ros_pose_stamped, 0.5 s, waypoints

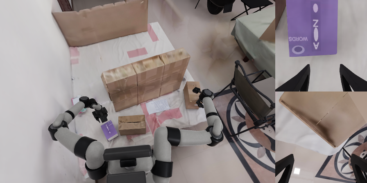R 407 -577 165, 7 -10 -99, 60 -79 12, 89. L 359 217 113, -36 -3 -93, -42 90 14, 45. Camera -116 -43 1228, 54 -3 -84, -9 -100 -2
right_pose: {position: {x: 0.4069, y: -0.5768, z: 0.1648}, orientation: {x: 0.945, y: 0.321, z: 0.018, w: 0.057}}
right_gripper: {position: 0.0887}
left_pose: {position: {x: 0.3587, y: 0.2174, z: 0.1128}, orientation: {x: 0.227, y: -0.956, z: -0.028, w: 0.183}}
left_gripper: {position: 0.0446}

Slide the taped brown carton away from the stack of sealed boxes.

right_pose: {position: {x: 0.4069, y: -0.5713, z: 0.1616}, orientation: {x: 0.945, y: 0.322, z: 0.019, w: 0.050}}
right_gripper: {position: 0.0899}
left_pose: {position: {x: 0.3588, y: 0.2174, z: 0.1129}, orientation: {x: 0.227, y: -0.956, z: -0.028, w: 0.183}}
left_gripper: {position: 0.0451}
